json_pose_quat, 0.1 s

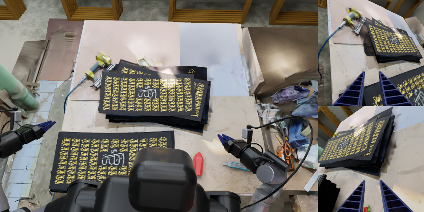R 349 -298 138, 72 51 -47, 24 -82 -52, 30. L 326 486 221, 74 -47 -48, -21 -84 50, 30. Camera 3 -20 1156, 42 3 -90, 7 -100 0
{"right": {"position": [0.349, -0.298, 0.138], "rotation": [0.300, -0.857, 0.009, -0.419], "gripper": 0.030}, "left": {"position": [0.326, 0.486, 0.221], "rotation": [0.281, 0.859, 0.018, 0.428], "gripper": 0.030}}

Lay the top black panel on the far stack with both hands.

{"right": {"position": [0.309, -0.248, 0.137], "rotation": [0.383, -0.830, 0.088, -0.397]}, "left": {"position": [0.277, 0.514, 0.204], "rotation": [0.358, 0.827, 0.110, 0.419]}}
